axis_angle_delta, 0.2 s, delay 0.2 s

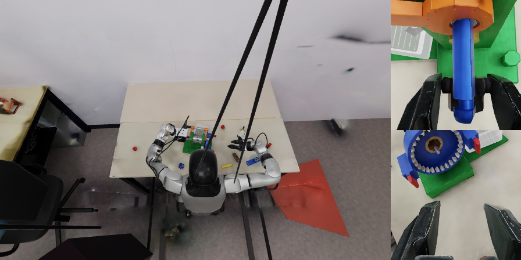R 272 -176 139, 31 78 -55, 81 -52 -29, 39. L 330 114 101, 3 -56 -83, -97 19 -16, 39. Camera -179 24 1119, 49 2 -87, 1 -100 -1

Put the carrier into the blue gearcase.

right position: -0.7 0.6 -1.9; rotation: -0.43 0.63 -0.64 5.2; gripper: 3.8
left position: 0.0 0.0 0.0; rotation: 0.06 0.58 0.81 0.1; gripper: 0.0
